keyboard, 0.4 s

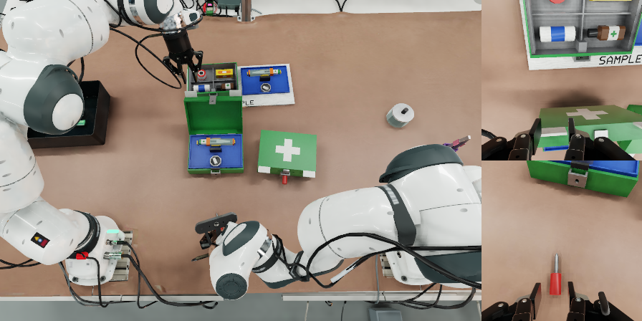R -80 987 119, -15 87 47, 95 0 31, 35. L -186 839 613, 15 92 -37, 99 -13 7, 35. Camera 1034, -1 94 35, 100 1 0

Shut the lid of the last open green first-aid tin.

R> a1 L> f24 s9 x35
